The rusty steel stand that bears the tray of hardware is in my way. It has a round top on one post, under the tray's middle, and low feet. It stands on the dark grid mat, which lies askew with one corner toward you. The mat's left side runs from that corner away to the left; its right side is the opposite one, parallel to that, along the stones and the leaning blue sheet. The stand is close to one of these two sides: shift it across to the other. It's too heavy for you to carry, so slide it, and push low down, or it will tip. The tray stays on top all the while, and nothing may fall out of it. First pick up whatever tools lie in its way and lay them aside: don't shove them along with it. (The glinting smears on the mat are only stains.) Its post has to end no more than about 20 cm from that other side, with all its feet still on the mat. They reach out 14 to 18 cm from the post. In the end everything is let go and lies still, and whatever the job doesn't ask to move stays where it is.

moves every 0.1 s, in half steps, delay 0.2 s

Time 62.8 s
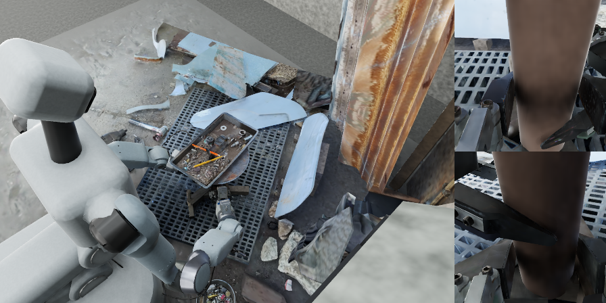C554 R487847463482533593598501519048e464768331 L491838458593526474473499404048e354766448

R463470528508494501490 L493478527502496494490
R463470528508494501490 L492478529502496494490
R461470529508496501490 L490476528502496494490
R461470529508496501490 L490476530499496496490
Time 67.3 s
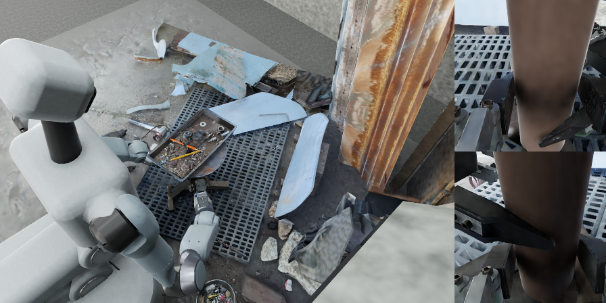C554 R464846471482533592598500519048e462769329 L467837466593526473473499404048e336762448

R467464529510496501490e505498510 L492480525
R465464528508496501490 L492480523
R468464527508496501490 L492480523500496494490
R470466526508496503490 L497480522500498494490
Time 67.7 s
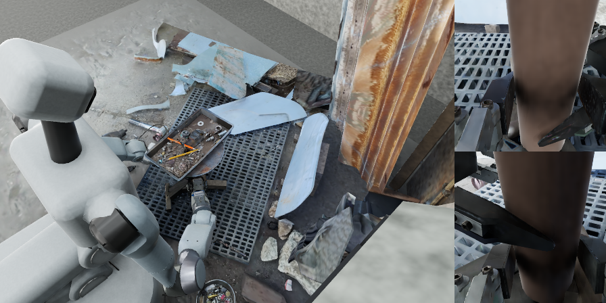C554 R461845472482533593598500519048e462768329 L464837467593526474473499404048e335762447

R476470521508498503490 L497482520
R478474520508498501490 L496484518
R479478518508498501490 L494486517
R480482514508498503490e507498511 L492488516
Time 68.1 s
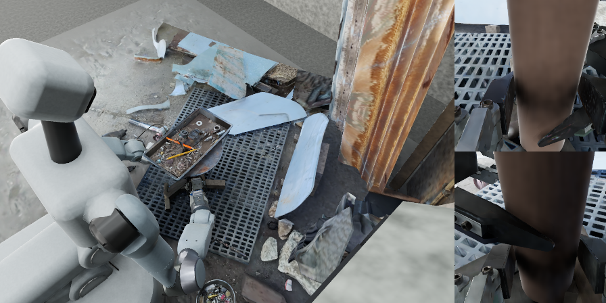C554 R460845473481533593598500520048e463768330 L463837467593525474473499404048e334762447

R482482515508498503490e509498510 L495488515e495502490
R485482514506496500490 L497488516e497502491
R487482513 L499488515
R487484513 L499488515
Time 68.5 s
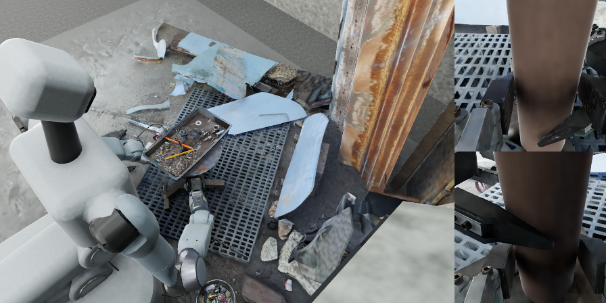C554 R459845473481531593598500520048e463768330 L462837467593525474473499404048e334762446

R487484513 L499488515
R487484513 L499488515
R487484513 L499488515
R488484511 L499488515
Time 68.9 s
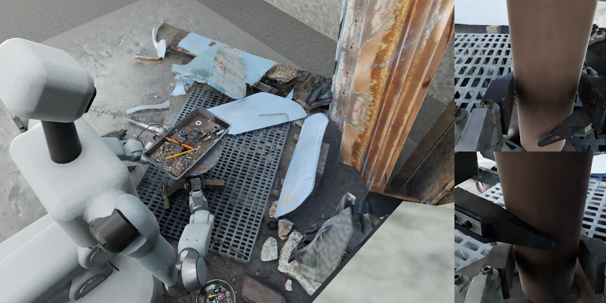C554 R459845473481531593598500520048e463768331 L462837467593525474473499404048e334762446

R488484511 L500488513
R490486511 L500488513
R490486511 L500488513
R490486511 L500488513
R490486511 L500488513
R490486511 L500488513
R490486511 L500488513
R490486511 L500488513
R490486511 L500488513
R482478515 L499486516
R477472520 L497484520
R471468522 L495482521
R467466523 L494480523
R466464525506498502490 L492478523
R466464525508498503490 L492478525
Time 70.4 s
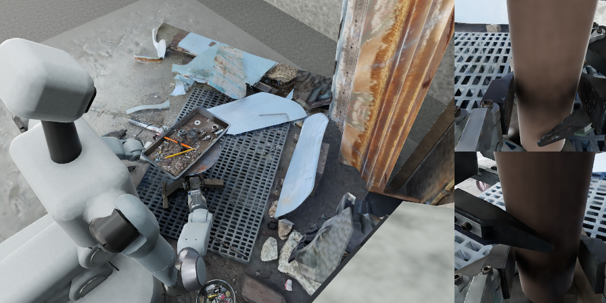C554 R457845474481533593598499520048e463768330 L461837468593525473473499404048e333762446

R466464525508498503490 L492478525501496496490
R468466525508498503490e504500508 L494478525501496496490
R468466525508498503490e505498510 L494478525502496494490e494500494
R469466523508496501490 L496478526502496494490e494502492
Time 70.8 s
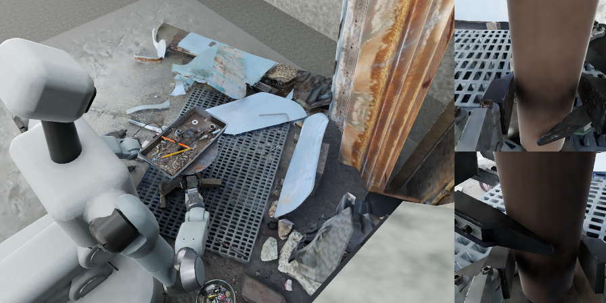C554 R455845475482533592598500520048e462769330 L458837469593526473473499404048e331761446

R471468522508496501490 L496478524502496494490
R471468522508498503490 L494478525502496494490
R469468523508498503490 L494478525502496494490
R469468523508498503490 L494478525502496494490
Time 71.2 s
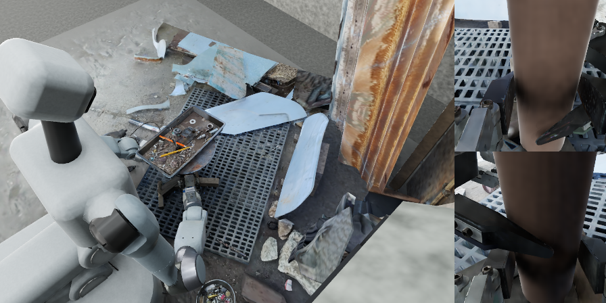C554 R452844476481533592598500520048e463768331 L455837470593526474473499404048e330761445

R469468523508498503490 L494478525
R469468523508498503490 L493478527
R469468523508498503490e503500509 L493478527
R469468523508498501490e505498510 L493478527
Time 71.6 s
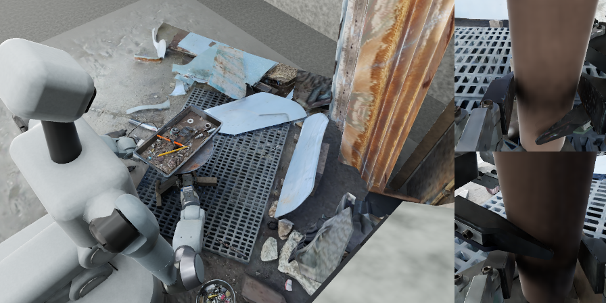C554 R449844477481533592598500520048e462769332 L452837471593526474473499404048e329760445

R470468521508498501490 L494478525e496502492
R470470520508498503490 L494478525e497502491
R470470520506498502490 L493478527
R471470522506498502490 L493478527
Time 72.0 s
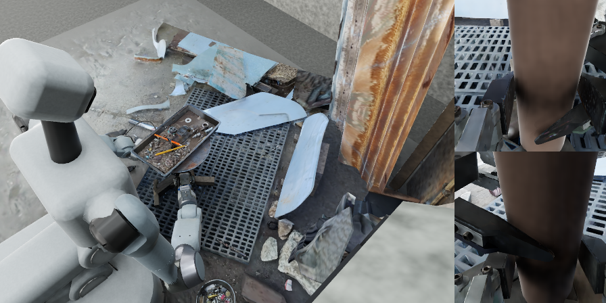C554 R446844478481533593598500520048e462769333 L450837472593526474473499404048e328760444

R471470522508498503490 L493478527
R470470521508498503490 L493478527
R471470522508498503490e504500512 L493478527
R471470522508498501490e504498512 L493478527
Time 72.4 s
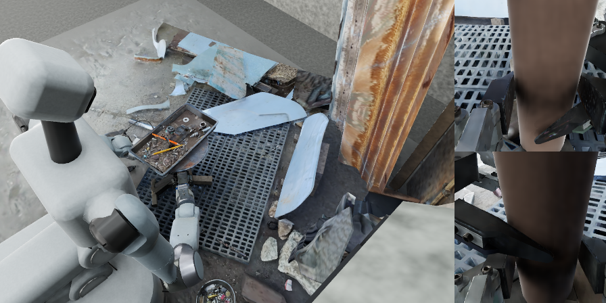C554 R444843479481533593598500520048e462769333 L447837473593526474473499404048e327760444

R470470520506498500490 L491478527e498502493
R470470520506498502490 L493478527e499502491
R472472520506498502490 L493478527
R472472520508498503490 L493478527
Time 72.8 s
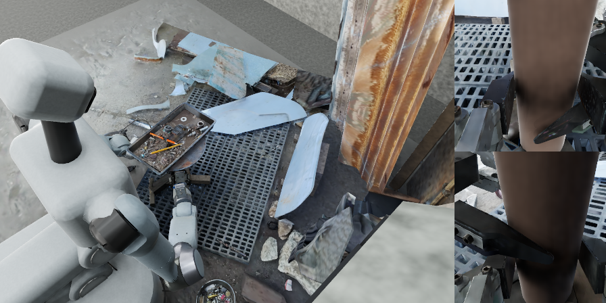C554 R441843480481533593598500520048e462769335 L444836474593526474473499404048e326760443

R477472520508498503490 L497478527
R482476515508498503490 L501480523
R487480513506500502490e509498510 L501482522
R488486511506500502490e509496510 L497484520
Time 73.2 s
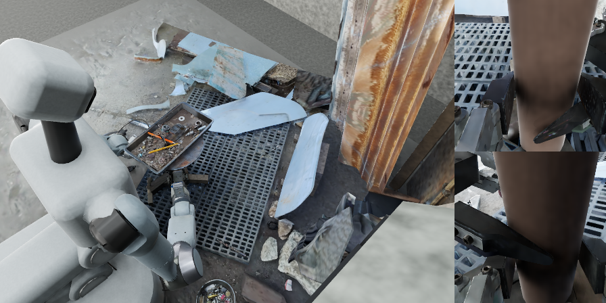C554 R439843481481532593598500520048e461769335 L443836474593526474473499404048e325760442

R489490507 L496486518e503506491
R492492506 L496486518e504506489
R492492506 L498486518
R494492504 L501486517
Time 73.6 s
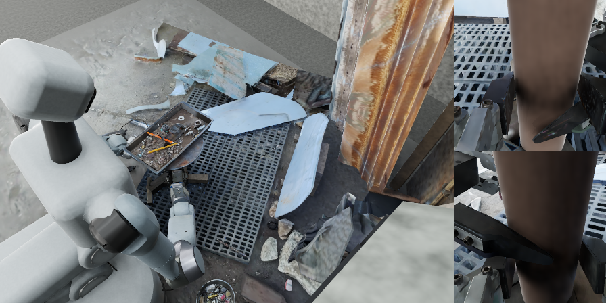C554 R439843481481531593598500520048e462769336 L442836475593525474474499404048e326760441

R494492504 L501486517
R494492504 L501486517
R494492504 L501486517
R494494504 L501486517
R496494505 L501486517
R497494503 L501486517
R497494503 L501486515
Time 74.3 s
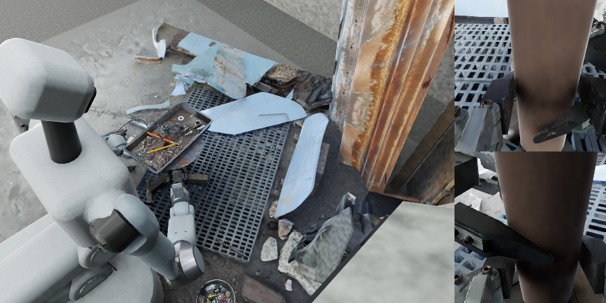C554 R439843481481530593598500520048e462769337 L442836475593525474474499404048e326761440

R497494503 L501486515
R497494503 L501486517
R497494503 L501486515
R497494503 L501486515
R497494503 L501486515
R497494503 L503486516
R497494503 L503486516
R497494503 L501486515
R499500502500500500514 L503490509501498498514
R503504503500500500510 L503496503500500500510
R503504503500502500508 L503496503500500500508
R511512497 L501502496
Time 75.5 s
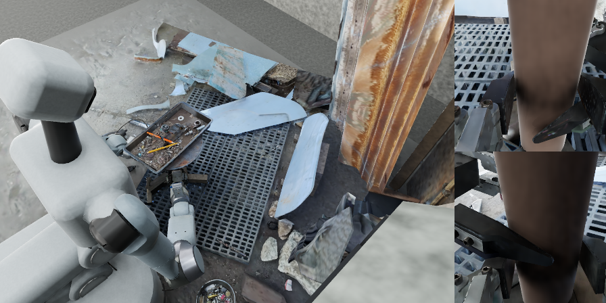C554 R437841482480529594598500521056e462769337 L442835476594525475474500403056e326760440

R515512488 L492498497
R515512480 L485494499
R520510452 L463490504
R527512427 L444490511e472488490
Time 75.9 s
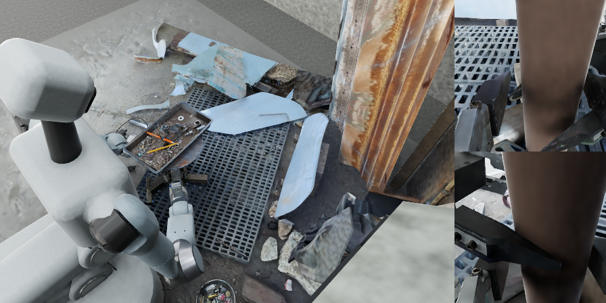C554 R437840482480528594598500521058e462769335 L441834476594524475474500403057e324760440

R528522417492502497507 L439492513499500502507e473488487
R527530425492502497507 L453488509500500500507
R527534433490502499505 L464486507501500498506
R529536453490504499500 L480492502
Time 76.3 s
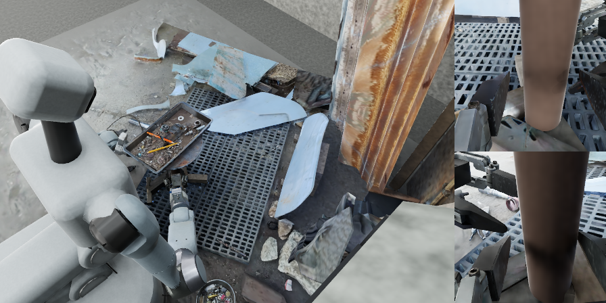C554 R438836472479525595598500522063e465767327 L431832479593525475474499403063e320758439

R531536458491504497500 L483494501
R532536456491504497500 L483492501
R535538453489506496500 L482494502e497502491
R533536458491506497500 L487494500e500504487
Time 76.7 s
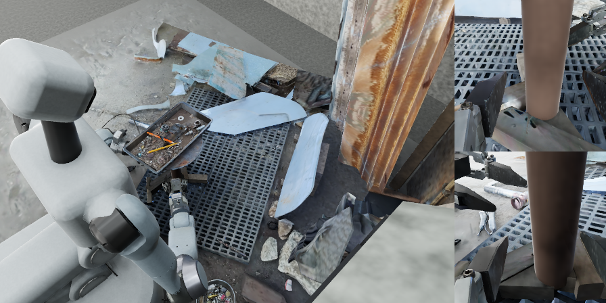C554 R438836467478525594597500522064e466766322 L426831480594525475474500403064e318757439

R531536464491504497500 L491494501
R535538465491504497500 L489496501
R533538465491506497500 L490496499
R533538465489506496500 L489496501
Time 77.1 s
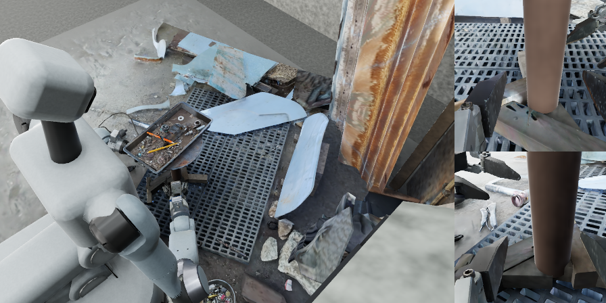C554 R439835464478525594597500523064e467765319 L424830480594525475474500403064e317756438

R533538465489506496500 L490496499
R533538471491504497500 L494498498
R532540475491504497500 L497498497
R533540477491506497500 L499498496
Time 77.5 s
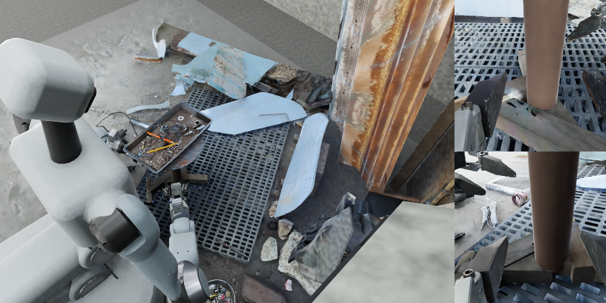C554 R439835462478525594597500522064e467765318 L422830481594525475474500403064e317756438

R533540477489506496500 L501498498
R533540477489506496500
R533538477491506497500 L501498498
R525528483492504497500 L501498496
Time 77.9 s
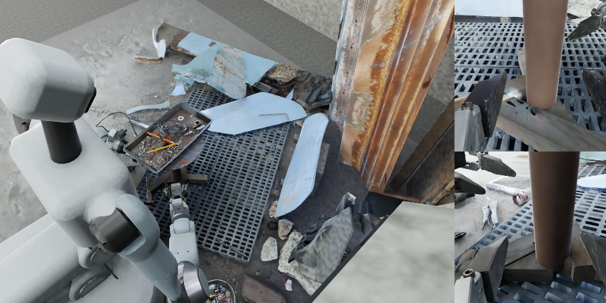C554 R440836462479527594598500522064e467765317 L422830481594525475474500403064e316756438

R514516490 L501500496
R508508496
R504504499
hold
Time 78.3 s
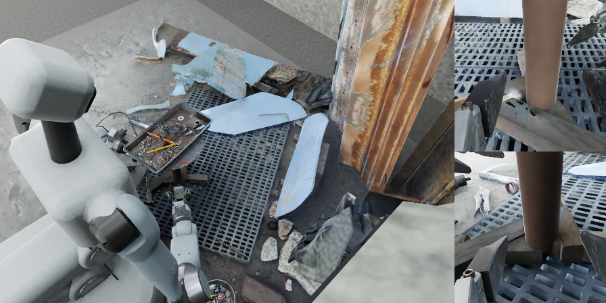C554 R443839460481529594598500520064e468764316 L422830481594525475474500403064e316756438

hold
hold
hold
hold
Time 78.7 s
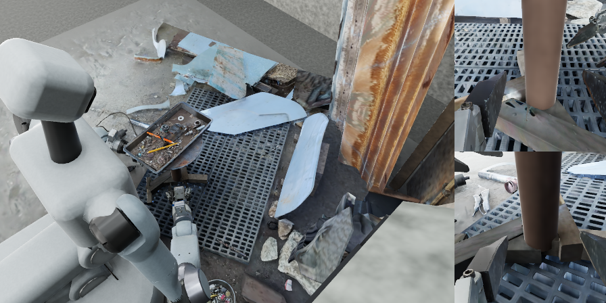C554 R443840460481530593598500520064e468764316 L422830481594525475474500403064e316756438

hold
hold
hold
hold
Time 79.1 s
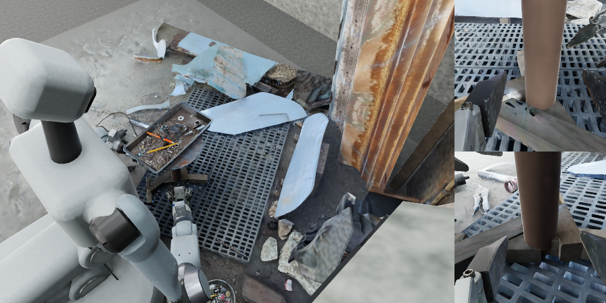C554 R443840459481530593598500520064e468764316 L422830481594525475474500403064e316756438

hold
hold
hold
hold
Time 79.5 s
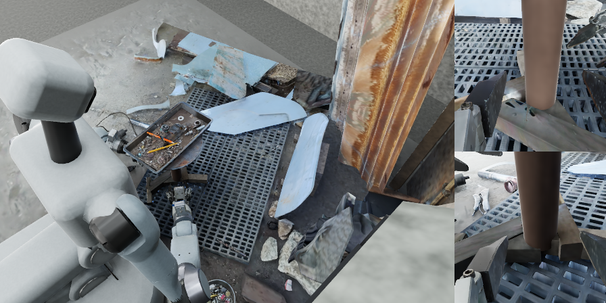C554 R443840460481530593598500520064e468764316 L422830481594525475474500403064e316756438

done
